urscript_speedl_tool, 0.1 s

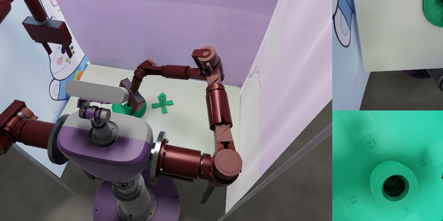R -217 1105 751, -33 95 2, -60 -23 76, 90. L -466 733 784, 3 100 1, 97 -3 -24, 92. Camera 1152, 0 84 55, 100 0 0

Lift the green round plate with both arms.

speedl(in_tool([-0.071, -0.169, -0.030, 0.57, -0.29, -0.62]), a=5) # right
rq_move(0) # right
speedl(in_tool([0.000, 0.000, 0.000, 0.00, 0.00, 0.00]), a=5) # left
rq_move(0) # left
